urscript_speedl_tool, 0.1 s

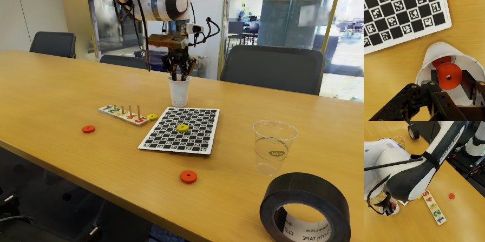R -9 250 878, 3 100 7, -86 -1 51, 37. Camera 352, 0 43 90, 100 -1 0

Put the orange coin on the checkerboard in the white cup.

speedl(in_tool([0.001, 0.004, 0.027, 0.00, 0.00, 0.00]), a=5)
rq_move(254)
